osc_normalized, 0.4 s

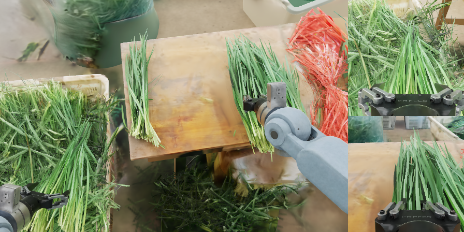R 691 -94 59, 69 23 -69, 31 -95 0, 25. L 317 432 -53, 62 0 -79, 1 -100 1, 103. Camera 125 20 913, 46 10 -88, 21 -98 0

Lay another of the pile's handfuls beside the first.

[-0.051, 0.605, 0.087, -0.002, -0.005, 0.027, 0.64, 0.000, 0.000, 0.000, 0.000, 0.000, 0.000, -1.00]
